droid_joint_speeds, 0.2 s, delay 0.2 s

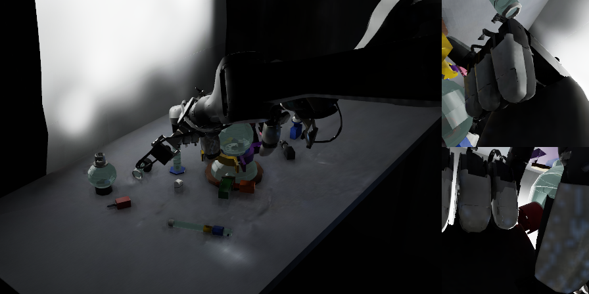R joints -28 -101 63 -82 -89 52, 426 13 61, 28 53 -80, -89 45 -1, 23, tips 44 98 67, 46 49 73, 27 74 5, 40 74 -9, 51 73 -27. L joints 35 -73 84 34 -13 24, 495 115 57, -34 -60 -72, 86 -51 2, 16, tips 36 -94 67, 35 -50 69, 12 -75 5, 24 -76 -10, 38 -77 -26. Camera -248 942 737, 56 -66 -51, -76 -65 0

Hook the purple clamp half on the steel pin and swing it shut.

[-0.23, 0.33, -0.23, -0.41, 0.34, 0.62, 0.70, 0.000, 0.000, 0.000, 0.000, -0.005, 0.002, 0.000, 0.000, 0.000, 0.000, 0.000, 0.000, 0.000, 0.000, 0.000, 0.00, 0.00, 0.00, 0.00, 0.00, 0.00, 1.00, 0.000, 0.000, 0.000, 0.000, 0.000, 0.000, 0.000, 0.000, 0.000, 0.000, 0.000, 0.000, 0.000, 0.000, 0.000]
